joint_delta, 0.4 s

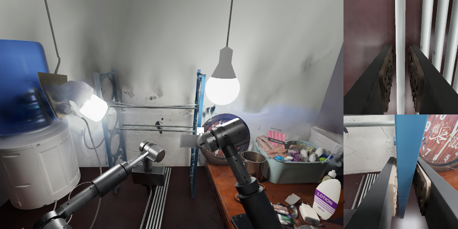R joints 146 -115 -89 -95 -26 89 27, 683 -107 316, 86 -5 -50, -7 -100 -2, 14. L joints 20 117 -90 -39 -5 87 -33, 704 107 17, 17 -3 -99, -11 -99 1, 13. Torso joints 229. Base. Camera 68 0 673, 94 1 -35, 1 -100 1

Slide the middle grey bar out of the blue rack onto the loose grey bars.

R500500500500500500500495 L495493506448490556546501 B500500500
